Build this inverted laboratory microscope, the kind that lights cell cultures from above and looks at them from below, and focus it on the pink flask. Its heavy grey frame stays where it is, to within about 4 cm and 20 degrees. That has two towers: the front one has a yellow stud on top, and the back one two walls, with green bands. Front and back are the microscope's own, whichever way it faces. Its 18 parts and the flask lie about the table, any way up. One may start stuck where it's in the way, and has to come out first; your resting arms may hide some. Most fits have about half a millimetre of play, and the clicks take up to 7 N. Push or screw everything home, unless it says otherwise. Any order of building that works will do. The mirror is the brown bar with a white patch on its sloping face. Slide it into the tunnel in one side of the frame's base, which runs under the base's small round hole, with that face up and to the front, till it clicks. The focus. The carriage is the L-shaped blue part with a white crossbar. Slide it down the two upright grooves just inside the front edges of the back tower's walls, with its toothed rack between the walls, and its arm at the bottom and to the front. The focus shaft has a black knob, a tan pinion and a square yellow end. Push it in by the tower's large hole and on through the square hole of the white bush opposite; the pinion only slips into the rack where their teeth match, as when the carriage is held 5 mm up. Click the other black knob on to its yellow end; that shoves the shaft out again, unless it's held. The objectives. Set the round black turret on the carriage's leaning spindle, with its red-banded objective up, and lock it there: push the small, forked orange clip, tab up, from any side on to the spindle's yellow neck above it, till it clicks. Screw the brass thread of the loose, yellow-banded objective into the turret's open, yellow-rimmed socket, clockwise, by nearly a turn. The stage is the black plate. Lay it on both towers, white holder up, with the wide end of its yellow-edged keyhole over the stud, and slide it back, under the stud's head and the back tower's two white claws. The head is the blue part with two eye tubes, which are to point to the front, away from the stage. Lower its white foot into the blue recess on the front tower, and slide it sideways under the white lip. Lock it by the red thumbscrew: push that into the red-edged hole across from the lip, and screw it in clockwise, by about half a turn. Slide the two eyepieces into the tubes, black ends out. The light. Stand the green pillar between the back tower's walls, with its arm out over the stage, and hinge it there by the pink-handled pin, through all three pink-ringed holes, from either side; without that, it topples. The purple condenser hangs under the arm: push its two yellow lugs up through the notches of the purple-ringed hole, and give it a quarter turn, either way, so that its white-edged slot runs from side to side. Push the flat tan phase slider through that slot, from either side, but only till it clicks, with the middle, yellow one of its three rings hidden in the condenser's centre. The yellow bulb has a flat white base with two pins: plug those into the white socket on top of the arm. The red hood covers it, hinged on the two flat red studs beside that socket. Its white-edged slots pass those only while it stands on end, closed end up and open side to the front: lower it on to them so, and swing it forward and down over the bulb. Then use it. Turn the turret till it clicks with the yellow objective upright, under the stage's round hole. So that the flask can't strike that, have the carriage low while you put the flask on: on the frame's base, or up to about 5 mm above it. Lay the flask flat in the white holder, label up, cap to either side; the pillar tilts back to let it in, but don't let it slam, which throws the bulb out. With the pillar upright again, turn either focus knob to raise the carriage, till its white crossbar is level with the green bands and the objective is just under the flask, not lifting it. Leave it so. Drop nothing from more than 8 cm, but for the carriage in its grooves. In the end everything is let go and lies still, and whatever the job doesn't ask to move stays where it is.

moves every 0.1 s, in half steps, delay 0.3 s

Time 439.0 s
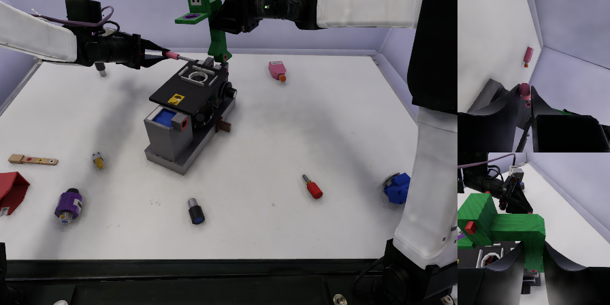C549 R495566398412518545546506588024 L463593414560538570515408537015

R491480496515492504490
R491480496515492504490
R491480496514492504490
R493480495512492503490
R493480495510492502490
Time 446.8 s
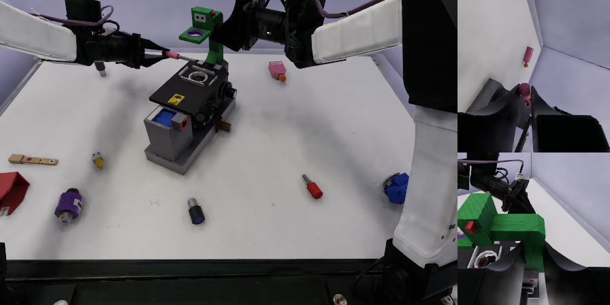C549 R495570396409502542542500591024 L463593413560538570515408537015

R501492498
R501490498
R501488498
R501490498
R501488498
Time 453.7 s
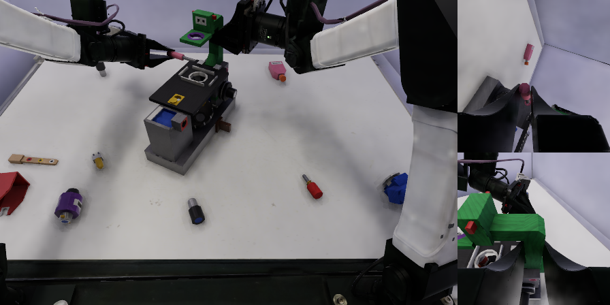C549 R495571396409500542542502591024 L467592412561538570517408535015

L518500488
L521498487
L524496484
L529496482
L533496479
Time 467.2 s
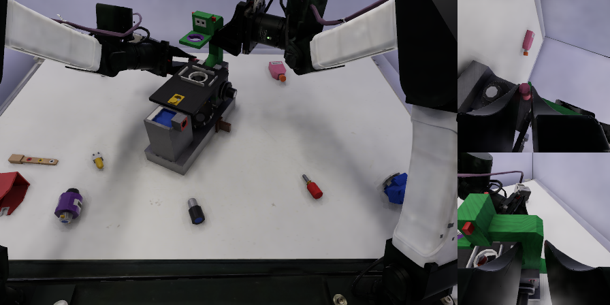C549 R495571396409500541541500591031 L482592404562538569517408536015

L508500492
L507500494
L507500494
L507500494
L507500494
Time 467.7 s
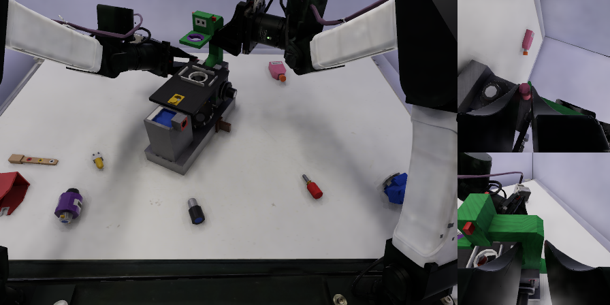C549 R495571396409500541541500591031 L482592404562538569517408536015

L507500494
L507500494
L505500493
L505500493
L505500493
L504500495
L504500495
L506500496
L504500495
R500500500500500500508 L498500499500500500490
R500500500500500500508 L491500505502498501490
R517500492500500500506 L485500509501496503514
R533502484 L479500513501492503513
R546500479 L479500513501492503513
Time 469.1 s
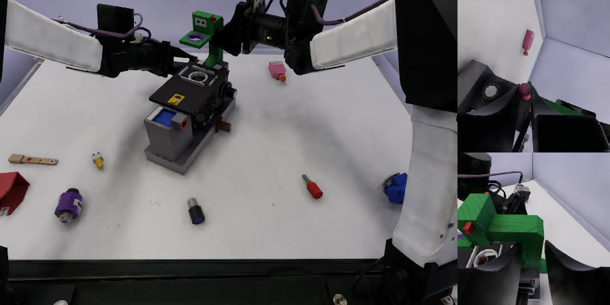C549 R495571396409500541541500591035 L482592404561538569517408536015

R554492482 L466500524503488503500
R536484487 L442496529505482504500
R517486490 L430492526507480505500
R503492493 L422488519507480505500
R498498495 L417486516507478505500
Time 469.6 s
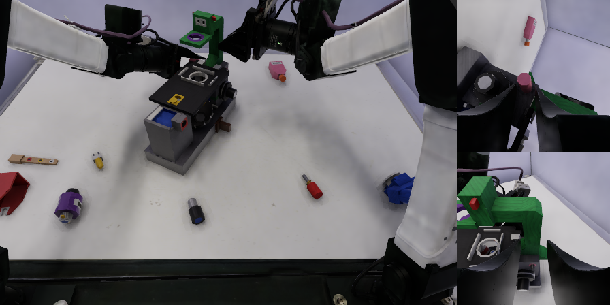C549 R502573393410501543543502590038 L488592400566539564518409537027

R500500496 L402480510507478509500
L390476503506476516500
L379468493505476528529
L372468488505476539529
L385482498504476537522
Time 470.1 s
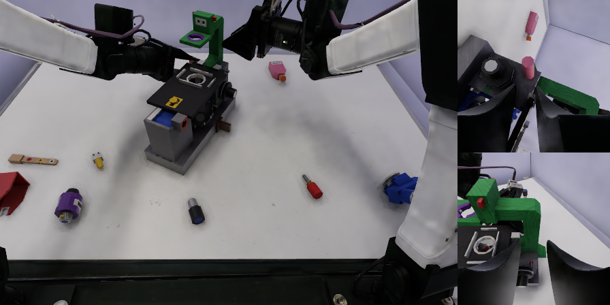C549 R503572393409499542542500591038 L483590394566541564520409537028

L381504492499476543500
L376524484493476547500
L373534480489474550500
L372528473489476550500
L373524467491478551500
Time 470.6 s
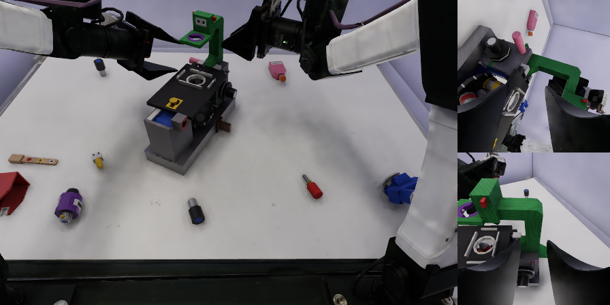C549 R503572392409499541541500591038 L474580384560548564534412533057

L373526461491480551500
L376534453489482552500
L380536450486482553500
L381540447484484552500
L394540467486482542500
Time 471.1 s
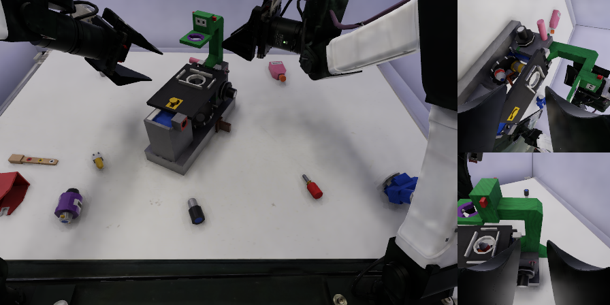C549 R503572392409499541541500591038 L464577373550560563550421535057

L397544462486484542500
L399546456484486543500
L398548443482488547500
L407538462487486540500
L409540459487488540500
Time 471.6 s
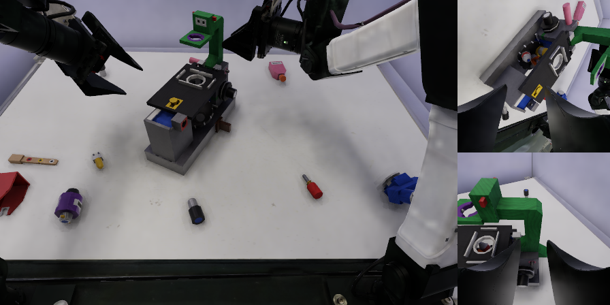C549 R503572392409499541541500591038 L455578359539572558567435536057

L409546454484490541500
L406552440483492545500
L414544456485490539500
L418544454485492539500
L419546450484496541500
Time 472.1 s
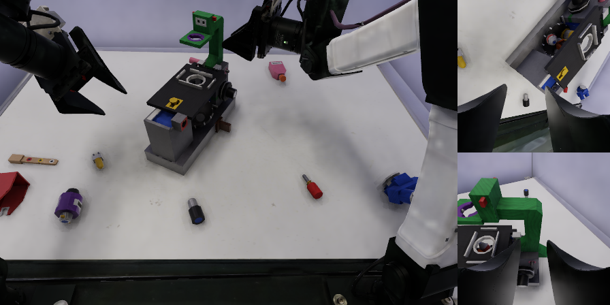C549 R503572392409499541541500591038 L449581345531580551578448535057

L418556437481498544500
L425548452483496539500
L427548451485498539500
L428552449484500541500
L425560437481502544500
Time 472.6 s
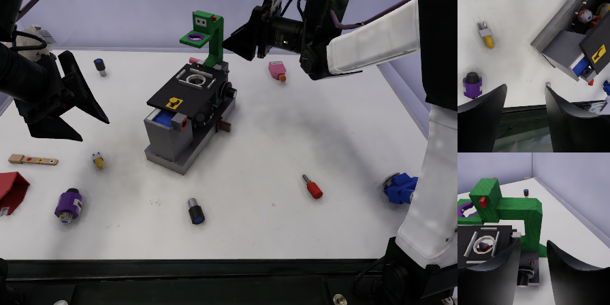C549 R503572392409499541541500591038 L443585333524586545586460532057

L430548455483498539500
L428548456485500539500
L427550458485500539500
L427556451484502541500
L434542467487498536500
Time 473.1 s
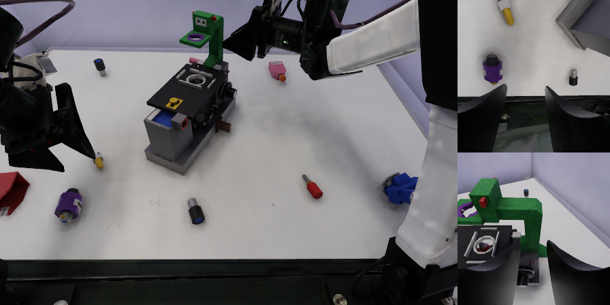C549 R503572392409499541541500591038 L439591320516591537593473525057

L436538477488498534500
L438536486490496533500
L439540485488494532500
L440536487491494531500
L445526496493490527500
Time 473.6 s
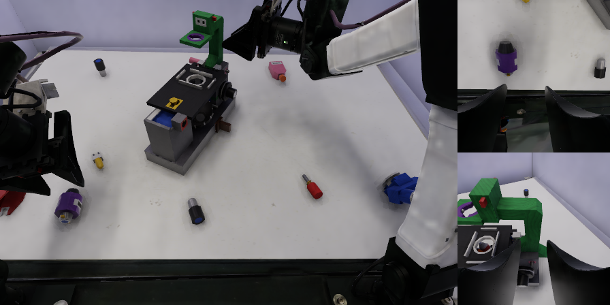C549 R503572392409499541541500591038 L435598311510594531597484517057

L447524501495490526500
L450524505494490524500
L450528505494490524500
L453524508496488524500
L453524513499488523500
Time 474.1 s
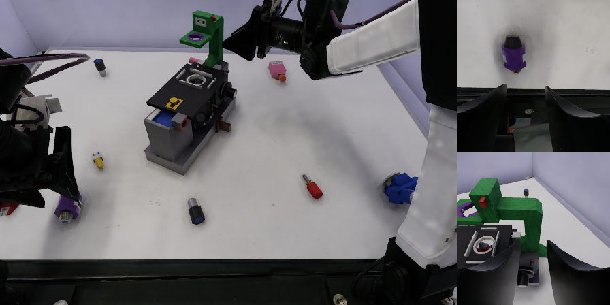C549 R503572392409499541541500591038 L433602307507596528598488514057

L455524518499486522500
L456520520500486520500
L457514523502486520500
L457510523502486520500
L458510521500486520500
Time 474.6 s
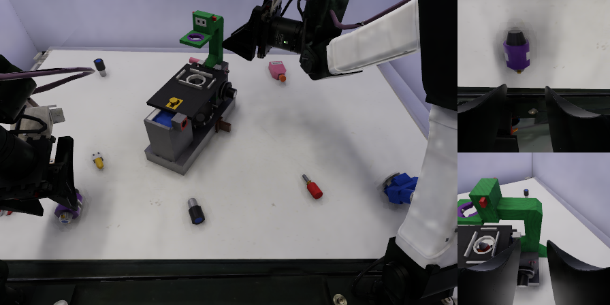C549 R503572392409499541541500591038 L432605306506596526599490513057

L457510519500484520500
L457510519500484520500
L460508518500486520500
L466506514502488516500
L476502509502492512500
